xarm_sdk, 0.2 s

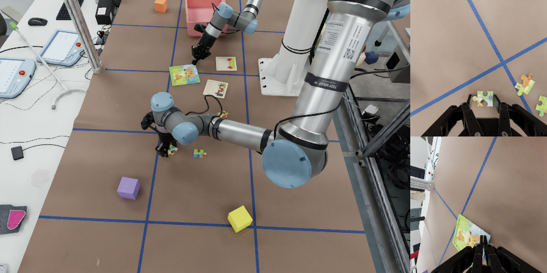R 473 -62 25, 49 30 -82, -70 -43 -57, 6. L 547 485 10, 0 0 -100, -49 -87 0, 59. Camera 397 1098 1017, 0 -57 -82, -100 -3 2
right.set_servo_cartesian([473.3, -61.6, 25.1, -145.0, -0.1, -58.1])
right.set_gripper_position(54)
left.set_servo_cartesian([546.8, 485.0, 10.4, 180.0, 0.2, -29.1])
left.set_gripper_position(576)

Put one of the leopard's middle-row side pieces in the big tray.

right.set_servo_cartesian([473.4, -61.7, 25.0, -145.0, -0.2, -58.2])
right.set_gripper_position(53)
left.set_servo_cartesian([546.8, 485.1, 10.2, 180.0, 0.2, -29.1])
left.set_gripper_position(470)
